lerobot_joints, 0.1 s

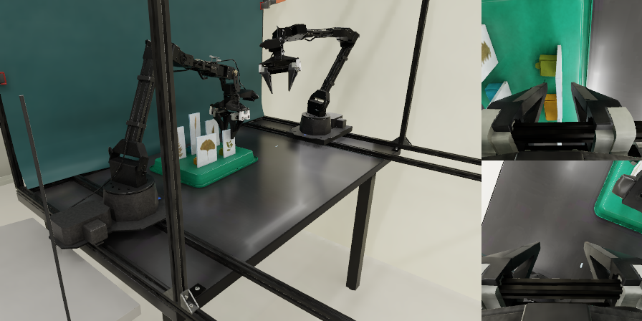R joints -24 -30 30 27 78 -49, 16 -204 263, -33 36 -87, 90 41 -17, 60. L joints 10 27 -13 -1 79 11, 83 3 120, -2 5 -100, -100 0 2, 31. Camera -745 899 493, 61 -71 -36, -76 -65 0
{"right_j1.pos": -24.5, "right_j2.pos": -29.5, "right_j3.pos": 30.3, "right_j4.pos": 27.4, "right_j5.pos": 78.4, "right_j6.pos": -49.4, "right_grip.pos": 99, "left_j1.pos": 10.4, "left_j2.pos": 26.9, "left_j3.pos": -12.8, "left_j4.pos": -0.8, "left_j5.pos": 78.9, "left_j6.pos": 10.6, "left_grip.pos": 51}

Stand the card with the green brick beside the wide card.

{"right_j1.pos": -24.5, "right_j2.pos": -29.5, "right_j3.pos": 30.3, "right_j4.pos": 27.4, "right_j5.pos": 78.4, "right_j6.pos": -49.4, "right_grip.pos": 99, "left_j1.pos": 10.1, "left_j2.pos": 25.0, "left_j3.pos": -16.2, "left_j4.pos": -0.7, "left_j5.pos": 82.2, "left_j6.pos": 10.4, "left_grip.pos": 54}
